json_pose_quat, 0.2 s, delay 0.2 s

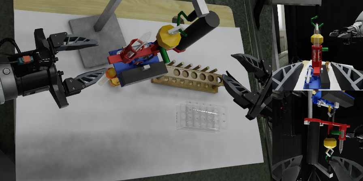R 338 -266 365, 66 74 -14, -75 66 0, 53. L 360 30 333, 26 -97 -4, -97 -26 2, 49. Camera 149 203 924, 22 -38 -90, -10 -93 37
{"right": {"position": [0.338, -0.266, 0.365], "rotation": [0.599, -0.310, 0.688, 0.268], "gripper": 0.053}, "left": {"position": [0.360, 0.030, 0.333], "rotation": [0.426, 0.576, -0.435, 0.545], "gripper": 0.049}}

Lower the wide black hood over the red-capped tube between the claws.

{"done": true}
